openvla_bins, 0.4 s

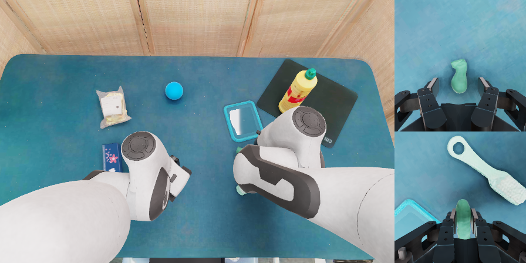R 175 74 833, -14 29 95, -46 83 -32, 20. L -94 162 831, 7 41 91, -54 78 -31, 59. Camera 857, 2 -36 -93

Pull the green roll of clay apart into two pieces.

128 128 128 128 128 128 1 127 129 128 128 126 128 179
